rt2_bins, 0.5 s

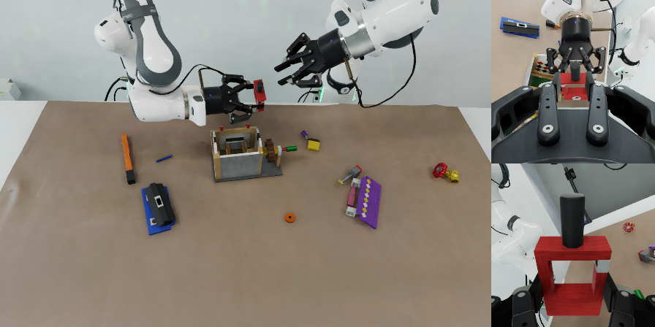R 375 33 245, -25 96 -9, 88 19 -44, 61. L 420 81 354, -10 -78 -62, -90 -20 39, 35. Camera 1073 -34 853, -60 3 -80, 2 100 3

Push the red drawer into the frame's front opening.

0 128 128 127 127 128 127 196 128 128 128 128 128 128 154
